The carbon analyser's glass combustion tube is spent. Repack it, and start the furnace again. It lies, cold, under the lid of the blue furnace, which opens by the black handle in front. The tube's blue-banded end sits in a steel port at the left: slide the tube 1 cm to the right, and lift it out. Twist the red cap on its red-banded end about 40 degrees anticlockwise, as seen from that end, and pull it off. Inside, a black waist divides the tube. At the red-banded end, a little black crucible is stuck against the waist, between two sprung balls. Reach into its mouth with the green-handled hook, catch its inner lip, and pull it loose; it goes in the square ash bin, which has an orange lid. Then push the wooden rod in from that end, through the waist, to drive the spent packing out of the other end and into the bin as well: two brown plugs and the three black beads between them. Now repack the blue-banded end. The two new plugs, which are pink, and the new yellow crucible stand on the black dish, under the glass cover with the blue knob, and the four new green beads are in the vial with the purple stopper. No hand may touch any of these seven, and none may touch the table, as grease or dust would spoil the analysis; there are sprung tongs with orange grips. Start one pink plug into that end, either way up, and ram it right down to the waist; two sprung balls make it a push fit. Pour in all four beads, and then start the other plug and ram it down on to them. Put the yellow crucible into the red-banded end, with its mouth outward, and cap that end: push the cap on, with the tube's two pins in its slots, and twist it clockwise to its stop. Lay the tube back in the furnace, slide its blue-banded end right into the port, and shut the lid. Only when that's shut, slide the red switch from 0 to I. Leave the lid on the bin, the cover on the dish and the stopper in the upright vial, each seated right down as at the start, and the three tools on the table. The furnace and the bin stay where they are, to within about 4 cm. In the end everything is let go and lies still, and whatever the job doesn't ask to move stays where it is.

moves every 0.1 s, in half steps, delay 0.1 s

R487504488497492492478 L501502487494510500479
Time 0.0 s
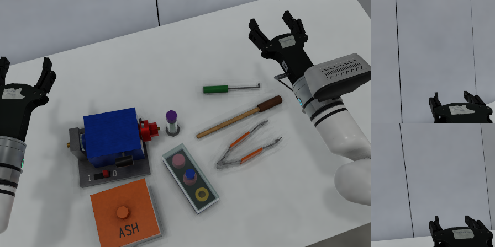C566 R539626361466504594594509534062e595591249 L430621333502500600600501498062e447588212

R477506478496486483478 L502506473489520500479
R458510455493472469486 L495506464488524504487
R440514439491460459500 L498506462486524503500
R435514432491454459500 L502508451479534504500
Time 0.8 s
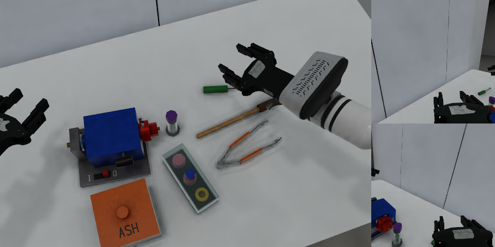C566 R518632341434536566562478575041e609585251 L435625316541528587591496458042e425575206

R437518438486456464500 L529516428469542524500
R444518447481464466500e473474573 L539518425471540529500
R450520454475470466500 L545520427472538536500
R457516463470482466500 L556522426475538541500
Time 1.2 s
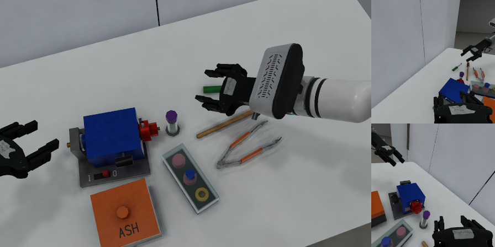C566 R506637328431561539532477592041e606578265 L442630300556554563576499435042e415561205

R461518469467492463500 L560522427476538544500
R464520472468498461500 L567520430477538547500
R466518473468500461500 L568518435477538547500
R476514479475500471500 L573516437478542543500
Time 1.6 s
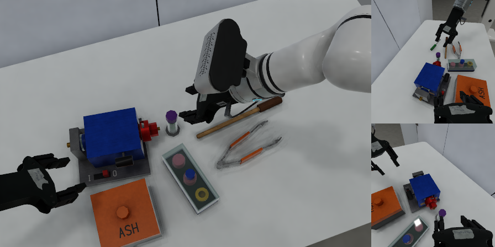C566 R498641322448584518523493597041e590570281 L454636285547581536557503418042e410545209

R483508489484502481500 L573516437477546540500e528444602
R494508493493502491500 L557512454482536529500
R495502496 L545508469488528519500
L521504485494514510500
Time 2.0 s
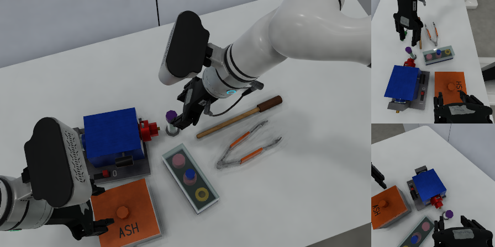C566 R495642319458590510523500597041e577565286 L466640273531594512535501406042e413535225

L510500496497506503500
hold
hold
hold
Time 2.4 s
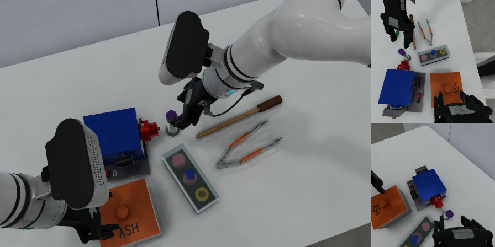C566 R495642319458590510523500597041e576565286 L468640272529595509531499405042e415534229

hold
R497518503 L506518502
R491536507499500497500 L511534505503498499500
R482546508 L516546504
R475548507 L518552503
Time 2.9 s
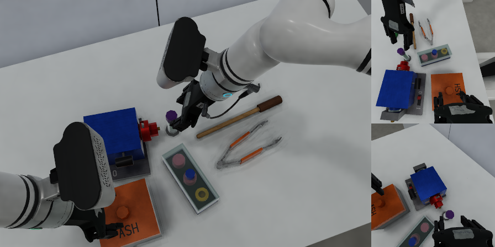C566 R494647320459591510523500597041e574566285 L470644273529595510531501405042e416537230

R483534504 L514538502
R490516503 L509522499
R495504502502500501472 L502508501500500500467e502518496
R496500500502500501472 L500504500500500500467e500514496
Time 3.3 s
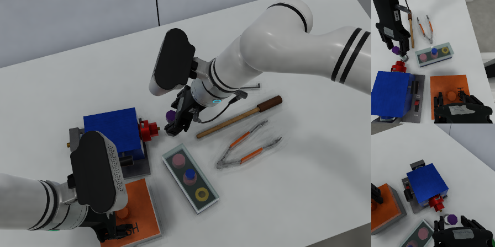C566 R492653321460591510524500597036e568567284 L472651273529595510531501405036e418542231

R498500499500500500482 L502500501500498500479
R500500500500500500492 L500502500500498500491
R500500500500500500492 L500502500500500500490
R500500500500500500492 L500500500500502500490
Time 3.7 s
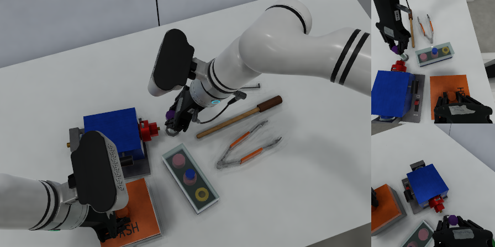C566 R491653321460591510524500597022e568567284 L472651273529595510532500405020e418544231

hold
hold
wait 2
R499480502 L496482498
R501460503 L494462498
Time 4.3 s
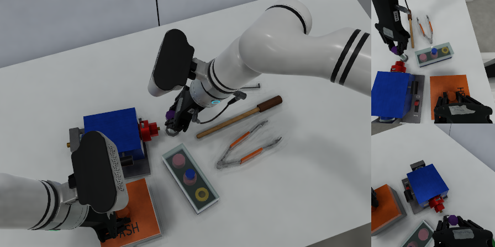C566 R491653321460591510524500597022e569567284 L472651273529595510531500405020e417543230

R508460469502488501490 L453468483
R517472431501480498490 L410484468
R527490396499472497490 L379498453
R525494385501468498490 L379500453500494500490
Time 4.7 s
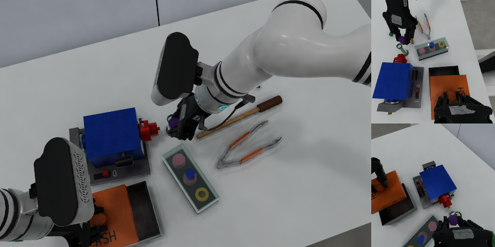C566 R494647311460591506515500599022e575567284 L460646268530595510529501404020e413539223

R528498378501468498490 L405526464500492500490
R525496379500466500490 L435552474497494501490
R527498379499466502490 L473566487
R529498380499468502490 L495568496
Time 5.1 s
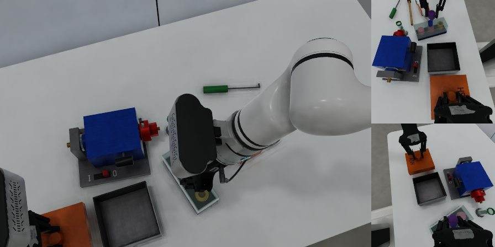C566 R499646287460592496492500600022e584571282 L443653262529595510531501405020e409541212

R527508386499470502490e527510487 L505546498
R523516391499470502490e520512487 L504524500
R514550432499482502490 L501510503503500499522
R506578468499492502490 L500504500500500500522
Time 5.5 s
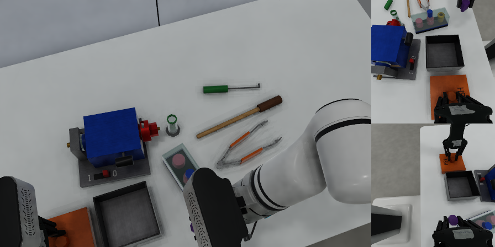C566 R503649265460591488472500596022e589574278 L443661261529595510531500405022e411548213

R506582491 L500500500500500500517
R502572494
R501544498
R503524499
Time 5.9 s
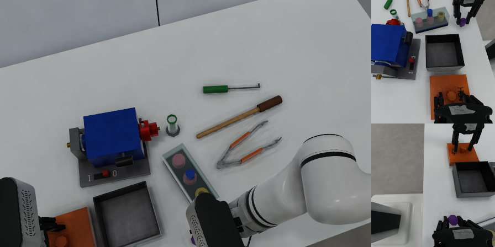C566 R504664262461591487470500595022e590579273 L443661261529595510531500405041e411548213

R497508501500500500520
R498504499500500500520
R498500499500500500514
hold
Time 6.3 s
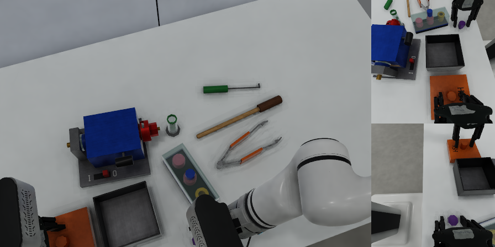C566 R504666262461591487470501595039e589580272 L443661261529595510531500405041e411548213

hold
hold
R499480502 L502480501
R499460502 L501458503
R497426514502496501500 L506434513501490503500
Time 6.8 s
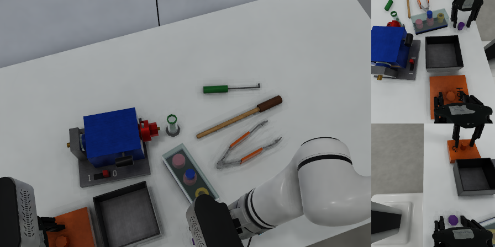C566 R505664262461591487470501595040e589579274 L443659261529595510531500405041e410546213

R497402523502494501500 L510420519501480503500
R492430568504484500500 L525446534504462506508
R492472605503474497500 L536480549505442509508
R496498628504478495500 L554494554509442504505
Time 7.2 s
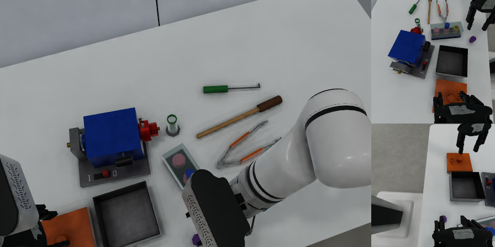C566 R504650270463591483459500591040e587571281 L446648267523596517555502417046e409536214

R495504623502480494500 L558496558512438503500
R498506590500486494500 L563500558513436499500
R495504561500492496500 L563500562517432496500e526604515
R498502525 L564500560520432493500e539622511
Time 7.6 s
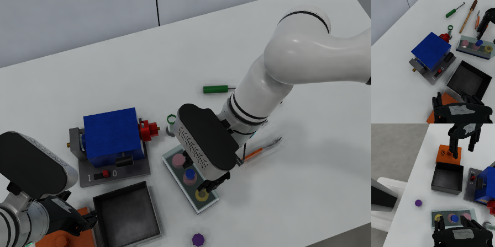C566 R503651291469593480446500584040e577563287 L454647278509594532587508451048e412542220

R498500510 L563504552517436490500
L558506547518440488500
L555504550520440489500
L545506538517452490500
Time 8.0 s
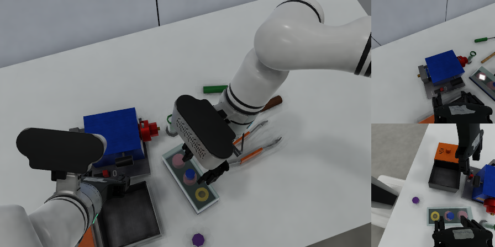C566 R503651293470593479445501584040e574562287 L464647290496588547600505499048e422564223

L541504527513466490500e567568499
L519504512506482496500e539540494
L508504501501492498500
hold
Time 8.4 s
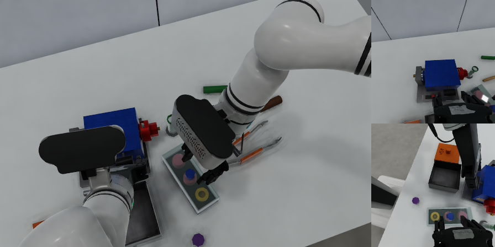C566 R503651293470593479445501584040e574562287 L470647295490585552598500519048e433576224

hold
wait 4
R495516496 L500518511
R491534494502502501500 L500538522500502500500
R493534497 L501536520
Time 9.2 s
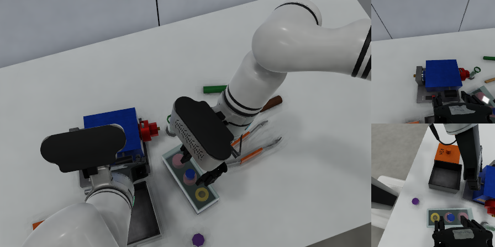C566 R502653292469593479445500584040e573563287 L470650296489585552598500521048e434576224

R497524497 L499522513
R498510499500500500468 L500510504500502500473
R500504500500500500468 L502504501500502500473
R501502503500500500480 L501502498500500500482
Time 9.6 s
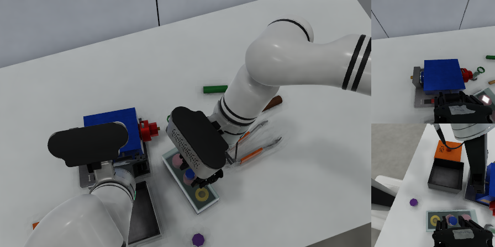C566 R501657292469593480446500584023e572565285 L470654299490585552598500520036e435577224

R499500502500500500491 L501502498500500500490
R500500500500500500491 L501502498500500500490
R500502500500500500491 L501502498500500500490
hold
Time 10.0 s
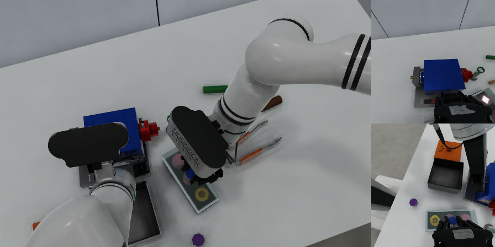C566 R501657292469593480446500584018e572565286 L470654299490585552598500520032e435577225

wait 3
R500480500 L498480506
R499458502 L495460511
R510440506 L494440526
R522432509 L492432536
R567458516 L489434549e500474532
